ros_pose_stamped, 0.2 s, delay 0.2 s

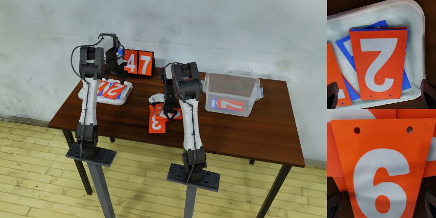R 338 -43 20, -1 2 -100, 96 30 0, 96. L 443 293 81, -1 0 -100, -19 -98 0, 96. Camera -619 -273 943, 71 19 -68, 26 -97 0
right_pose: {position: {x: 0.3378, y: -0.0431, z: 0.0196}, orientation: {x: -0.593, y: -0.805, z: -0.005, w: 0.008}}
right_gripper: {position: 0.0959}
left_pose: {position: {x: 0.4434, y: 0.2928, z: 0.0812}, orientation: {x: 0.995, y: -0.095, z: -0.007, w: 0.002}}
left_gripper: {position: 0.0965}

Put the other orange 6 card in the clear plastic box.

right_pose: {position: {x: 0.3377, y: -0.0459, z: 0.0140}, orientation: {x: -0.591, y: -0.806, z: -0.004, w: 0.017}}
right_gripper: {position: 0.0971}
left_pose: {position: {x: 0.4434, y: 0.2928, z: 0.0811}, orientation: {x: 0.995, y: -0.095, z: -0.007, w: 0.002}}
left_gripper: {position: 0.0968}
